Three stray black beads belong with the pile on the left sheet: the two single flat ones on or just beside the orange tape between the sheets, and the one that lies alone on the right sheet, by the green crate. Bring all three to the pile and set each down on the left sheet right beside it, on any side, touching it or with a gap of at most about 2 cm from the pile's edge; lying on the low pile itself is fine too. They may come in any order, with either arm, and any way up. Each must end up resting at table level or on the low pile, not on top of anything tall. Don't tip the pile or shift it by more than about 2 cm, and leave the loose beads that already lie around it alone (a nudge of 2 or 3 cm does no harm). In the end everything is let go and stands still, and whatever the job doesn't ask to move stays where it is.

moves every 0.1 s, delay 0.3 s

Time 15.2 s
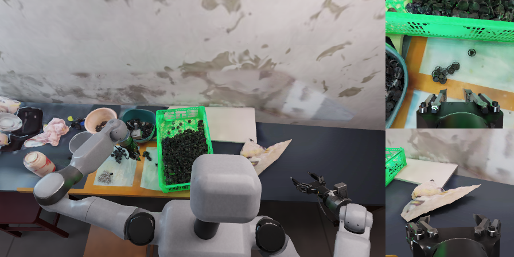C556 R619760360473557577595502532088e605732218 L424793396516599502517499402032e370701317

L522502491
L514501495500502501500
L505499498
L502498500
L501498501
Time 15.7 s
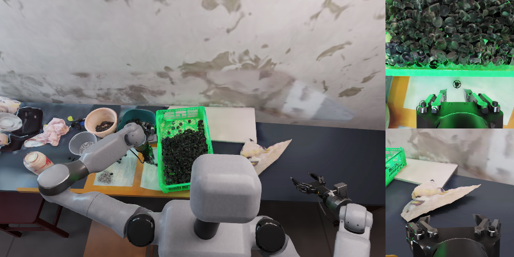C556 R619760360473557577595502532088e605732218 L440794391516599502513500401032e372696322

hold
hold
hold
hold
hold
hold
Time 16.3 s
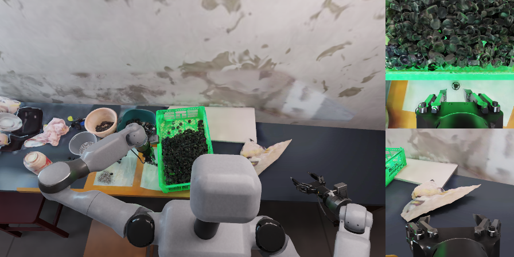C556 R619760360473557577595502532088e605732218 L440794391515599502513500401032e373694323

hold
L502507499
L504514498
L504518496
L503517497
L501511498e504492506
L500506499e505489505
L498502502500500501468
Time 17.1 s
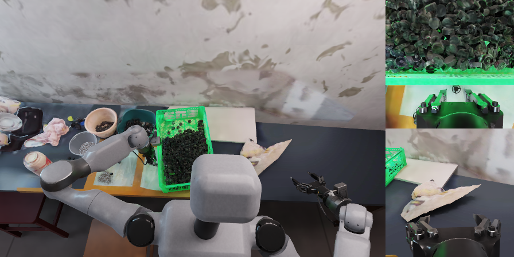C556 R619760360473557577595502532088e605732218 L442799391515599502513500401032e374694325

L498502501500500501468
L499501500500500500480
L499501500500500500487
L499501500500500500487
L499501501500500500487
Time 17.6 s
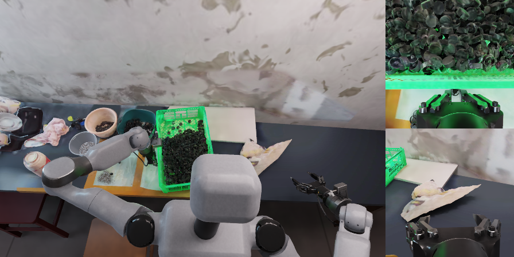C556 R619760360473557577595502532088e605732218 L442801391515599502513500401014e375692326

L497495501
L496489501
L482485505
L467485507501500499490
L450489513501500498490e490498474
L441492516e491500476
L435497517
